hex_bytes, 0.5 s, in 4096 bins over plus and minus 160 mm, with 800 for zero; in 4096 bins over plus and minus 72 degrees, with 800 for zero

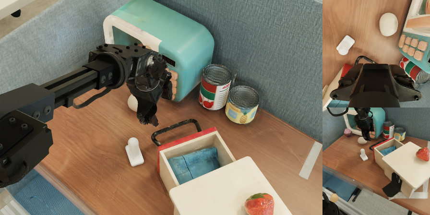R -5 500 400, 16 97 20, 44 -25 86, 47. Camera 600, 0 78 62, 100 0 0

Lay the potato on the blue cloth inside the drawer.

B0695B9D97F27B4696000
